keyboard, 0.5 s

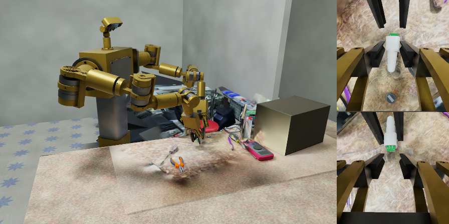R 166 701 1436, 24 88 41, 85 0 -52, 32. L 189 703 1486, -4 89 -46, -88 19 44, 31. Camera 755, 0 34 94, 100 0 0

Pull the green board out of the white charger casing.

R> f3 w4 L> x31
